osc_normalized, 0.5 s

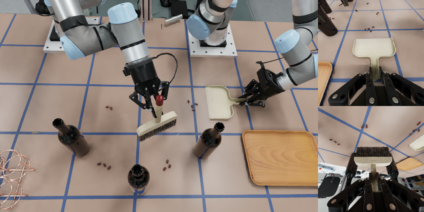R 564 68 213, 63 33 -71, -46 89 0, 20. L 398 458 20, 1 -57 -82, -100 0 -1, 27. Camera 872 47 801, -49 4 -87, 1 100 4

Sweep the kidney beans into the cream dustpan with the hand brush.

[0.148, 0.080, -0.079, 0.000, 0.000, 0.000, 1.00, 0.000, 0.000, 0.000, 0.000, 0.000, 0.000, 1.00]
